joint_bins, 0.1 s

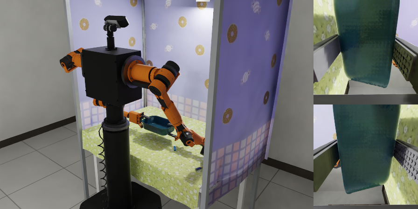R joints 124 -88 -55 -16 56 101 -43, 424 -74 106, 0 100 -1, 1 -1 -100, 67. L joints -109 -95 72 -46 -74 99 27, 425 113 104, 0 -100 0, 0 0 100, 60. Camera -993 -1146 938, 72 60 -34, 64 -77 0

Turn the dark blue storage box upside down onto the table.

128 128 128 127 128 128 129 195 128 128 128 128 128 128 128 196
